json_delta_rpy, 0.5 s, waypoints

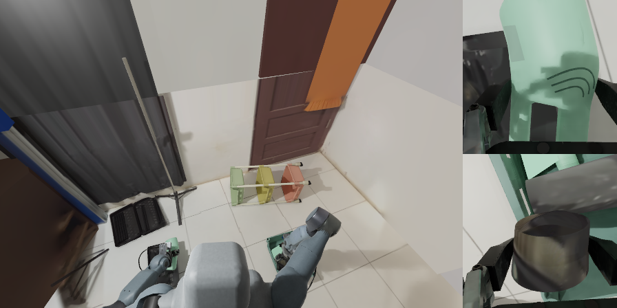R 256 -404 116, -10 3 -99, -5 -100 -3, 74. L 380 362 101, 50 3 -87, 7 -100 1, 81. Camera -81 -24 1550, 70 -5 -72, -6 -100 1

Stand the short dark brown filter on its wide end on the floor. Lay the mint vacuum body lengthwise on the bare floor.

{"right": {"position": {"x": 72.3, "y": 164.9, "z": -2.1}, "rotation": {"roll": 0.9, "pitch": -31.3, "yaw": 10.8}, "grip": 0.33}, "left": {"position": {"x": 20.4, "y": -69.9, "z": 3.3}, "rotation": {"roll": 0.2, "pitch": -0.3, "yaw": -33.2}, "grip": 0.40}}
